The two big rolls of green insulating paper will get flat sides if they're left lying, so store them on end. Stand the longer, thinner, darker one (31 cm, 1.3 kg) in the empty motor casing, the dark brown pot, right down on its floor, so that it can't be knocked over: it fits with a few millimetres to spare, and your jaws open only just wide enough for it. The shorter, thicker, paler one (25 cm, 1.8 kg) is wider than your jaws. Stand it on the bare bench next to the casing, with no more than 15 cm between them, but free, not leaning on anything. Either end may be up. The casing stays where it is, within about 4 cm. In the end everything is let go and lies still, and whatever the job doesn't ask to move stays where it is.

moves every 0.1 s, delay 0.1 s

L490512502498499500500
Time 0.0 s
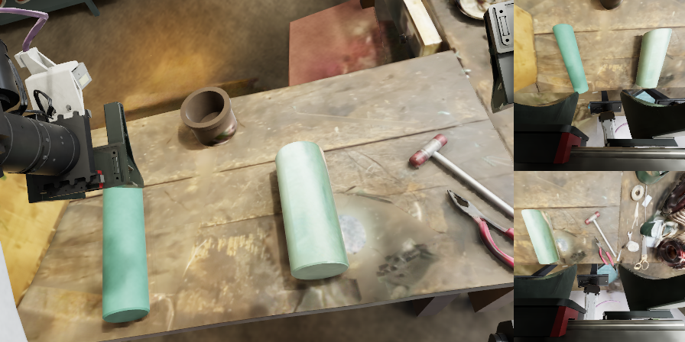C557 R562593328496589546600500509087 L427595313498590544600498508087

L481523503495498500500
L483521502495499499500
L481524503495500499500
L477527504495500500500
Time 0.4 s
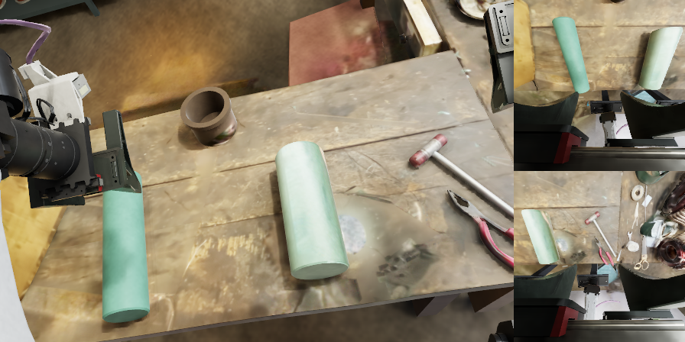C557 R562593328496589546600500509087 L423600313497592540599498511087

L474534504494500499500
L480528503494501499500
L480528503494501499500
L477528504495501499500
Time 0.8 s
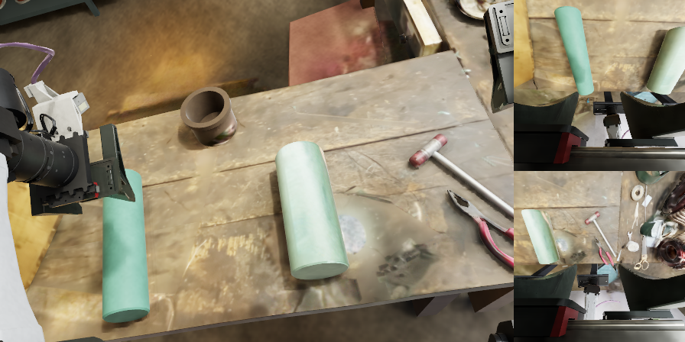C557 R562593328496589546600500509087 L415610315497594533599499514087

L472534504494500499500
L479528502494500499500
L480529502494501499500
L478530502494500499500
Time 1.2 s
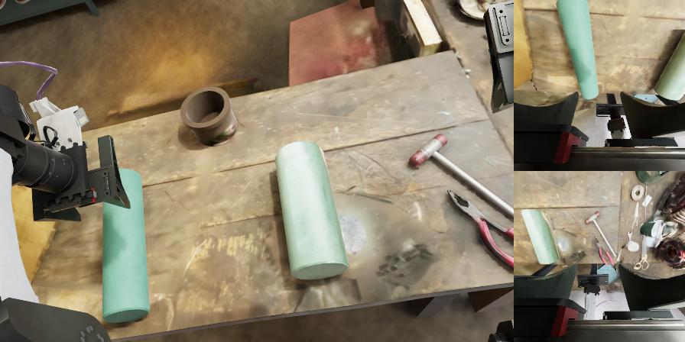C557 R562593328496589546600500509087 L408618316497596528599498517087

L473537502493499499500
L479531500493500500500
L482532499493500500500
L483532499493499500500
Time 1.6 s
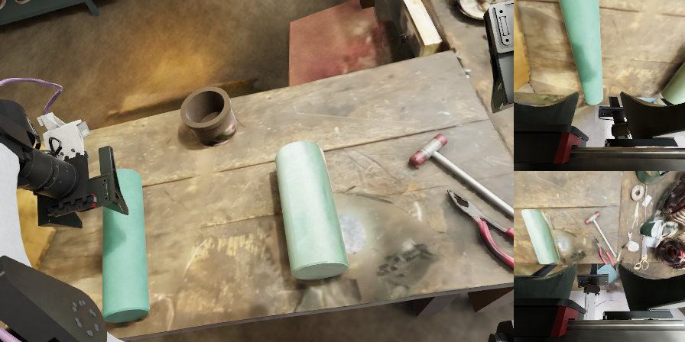C557 R562593328496589546600500509087 L401629318498598521598498519087

L482534498493498500500
L484532497492499500500
L488522497495500500500
L491518497496500500500
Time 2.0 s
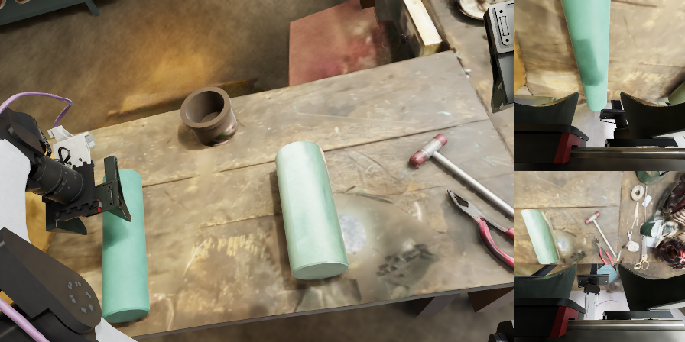C557 R562593328496589546600500509087 L397639318499599514598498522087

L492517497496500501500
L493518497496500500500
L494517496496499500500
L495515496496499500500
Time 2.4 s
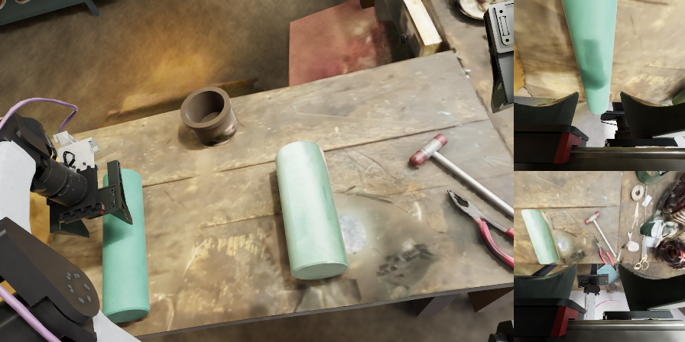C557 R562593328496589546600500509087 L396642318499599512598498522087

L494514496497499500500
L494514497497499500500
L495514496497499500500
L496512496497499500500
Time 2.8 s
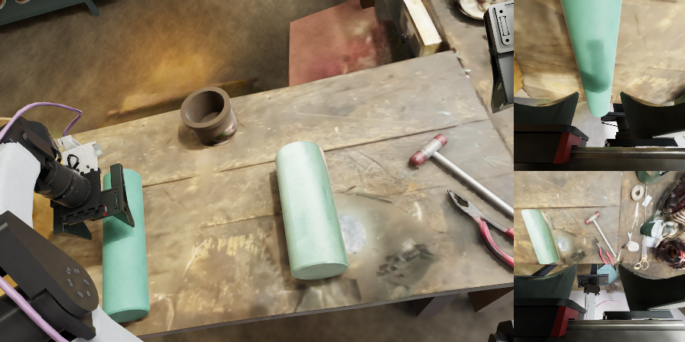C557 R562593328496589546600500509087 L395645318499599510597499522087

L496509496
L497506497
L497505497
L497505497
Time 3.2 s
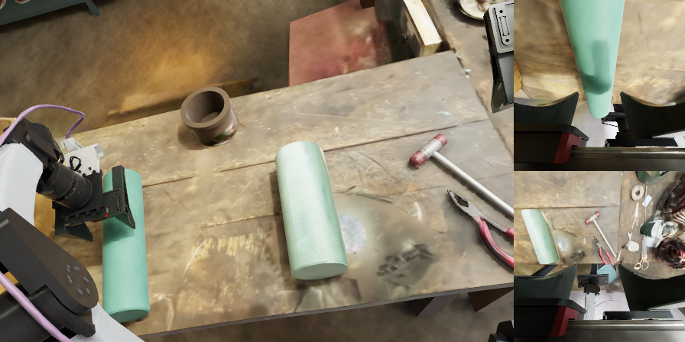C557 R562593328496589546600500509087 L395646318499600509597499522087

L497505497
L497505497
L498503498
hold
hold
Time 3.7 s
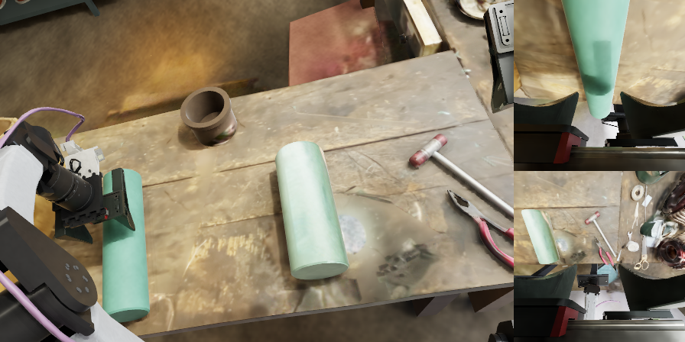C557 R562593328496589546600500509087 L394647317499600508597499523087

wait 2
L499504500
L498508499
L499508498
L500508498
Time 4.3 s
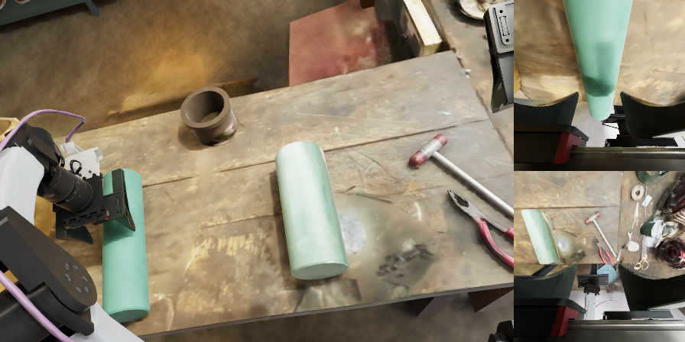C557 R562593328496589546600500509087 L393649317498600508597500524087

L501508500
L501509500
L501507499
L501507499
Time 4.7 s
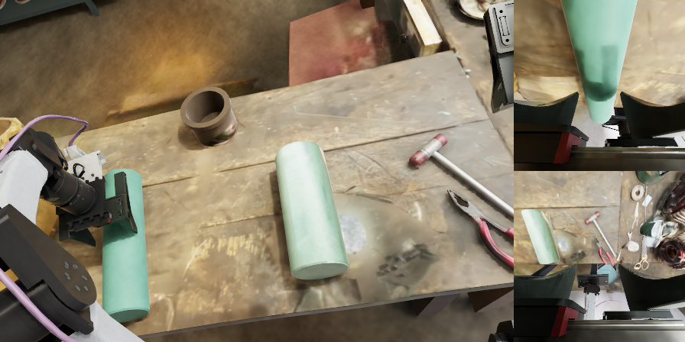C557 R562593328496589546600500509087 L393652317498600508597500524087

L501507499
L501506499
L501504499
hold
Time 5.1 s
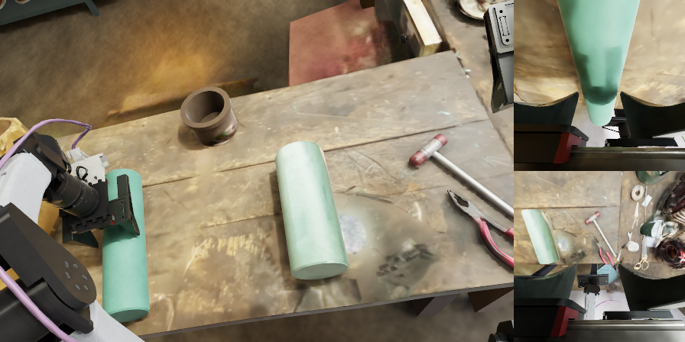C557 R562593328496589546600500509087 L393653317498600508597500524087

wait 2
L501502501
L501504501
L501506501
L501507500
L501507500
